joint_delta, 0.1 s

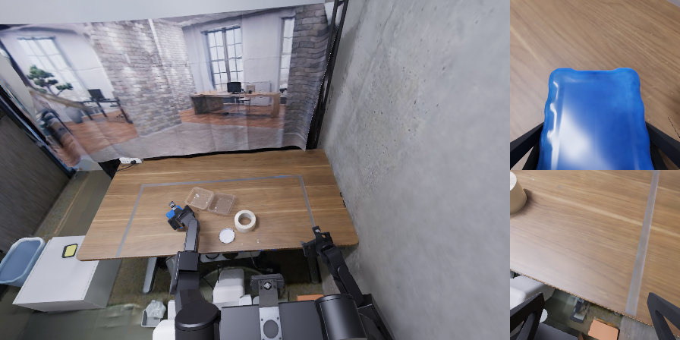R joints 4 36 2 -129 -35 -5 66, 364 -254 121, 73 23 -64, 33 -94 5, 98. L joints 36 -20 -14 63 19 47 -52, 587 438 29, 52 50 -69, 71 -71 1, 87. Camera -73 42 1156, 65 -4 -75, -7 -100 -1

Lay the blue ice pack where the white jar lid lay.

R500500500500500500500502 L492501501496500499498485
